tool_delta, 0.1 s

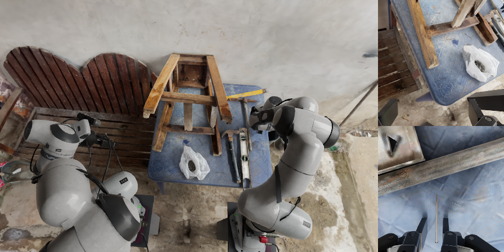R 488 1276 623, 4 100 -1, 32 0 95, 23. L -349 931 392, 51 83 24, 80 -35 -48, 88. Camera 1292, 1 89 45, 100 -2 0

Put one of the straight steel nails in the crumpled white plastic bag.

R504501505500500500501 L500500500500500500500
